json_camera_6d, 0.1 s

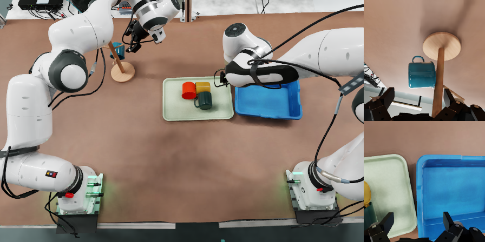R 263 -170 1037, 24 38 90, 97 1 -26, 89. L -276 -387 1077, -70 23 67, 11 97 -22, 89. Camera 1043, -2 -37 -93
{"right": {"position": [0.263, -0.170, 1.037], "rotation": [0.110, -0.927, 0.360, 0.965, 0.013, -0.262], "gripper": 0.089}, "left": {"position": [-0.276, -0.387, 1.077], "rotation": [0.702, 0.082, 0.708, 0.111, 0.969, -0.222], "gripper": 0.089}}

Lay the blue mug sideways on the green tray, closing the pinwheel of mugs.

{"right": {"position": [0.264, -0.170, 1.037], "rotation": [0.110, -0.927, 0.359, 0.965, 0.013, -0.262], "gripper": 0.089}, "left": {"position": [-0.287, -0.380, 1.091], "rotation": [0.691, 0.085, 0.718, 0.101, 0.972, -0.212], "gripper": 0.089}}
